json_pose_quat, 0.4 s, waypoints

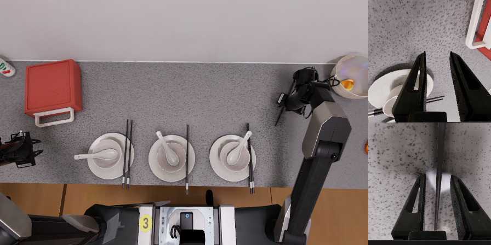R 469 -417 13, 15 -8 -98, -46 -89 0, 26. L 268 505 140, 31 6 -95, 93 19 32, 29. Camera 151 11 843, 28 0 -96, 1 -100 1
{"right": {"position": [0.469, -0.417, 0.013], "rotation": [0.022, 0.968, -0.236, 0.085], "gripper": 0.026}, "left": {"position": [0.268, 0.505, 0.140], "rotation": [0.104, 0.625, 0.764, 0.123], "gripper": 0.029}}

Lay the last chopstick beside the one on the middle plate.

{"right": {"position": [0.469, -0.417, 0.011], "rotation": [0.020, 0.968, -0.235, 0.086], "gripper": 0.000}, "left": {"position": [0.269, 0.505, 0.141], "rotation": [0.100, 0.628, 0.761, 0.124], "gripper": 0.030}}
